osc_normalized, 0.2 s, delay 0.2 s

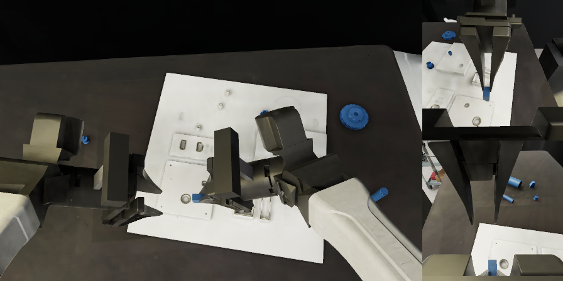R 333 -25 116, 6 86 -51, 100 -7 0, 9. L 325 62 134, 0 -86 -50, -100 0 0, 35. Camera 154 -14 735, 42 -4 -91, -7 -100 1

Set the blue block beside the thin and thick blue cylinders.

[0.000, 0.000, 0.000, -0.006, -0.006, -0.007, 0.94, 0.000, 0.000, 0.000, 0.000, 0.000, 0.000, 0.07]
